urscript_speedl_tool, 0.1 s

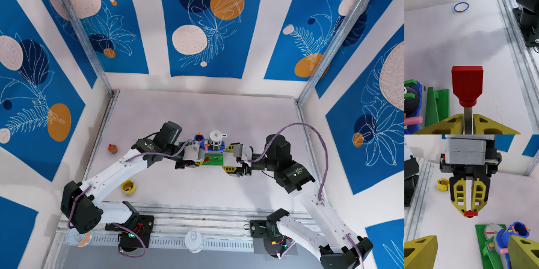R 107 684 338, -92 32 22, 16 -22 96, 55. L 10 754 366, 81 59 0, -11 15 -98, 5. Camera 991, 2 84 55, 100 -3 0

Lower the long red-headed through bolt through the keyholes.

speedl(in_tool([0.000, 0.000, 0.000, 0.00, 0.00, 0.00]), a=5) # right
rq_move(106) # right
speedl(in_tool([0.000, 0.000, 0.000, 0.00, 0.00, 0.00]), a=5) # left
rq_move(255) # left
